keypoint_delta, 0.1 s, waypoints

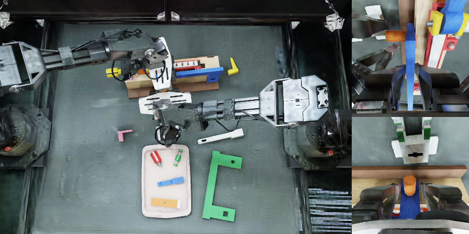R -26 933 321, -6 84 54, -99 0 -10, 33. L 1 882 359, 25 97 3, -12 0 99, 12. Camera 993, 1 97 25, 100 -1 0

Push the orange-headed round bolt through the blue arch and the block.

R503482485507500501498500502 L500499500502501489499501513
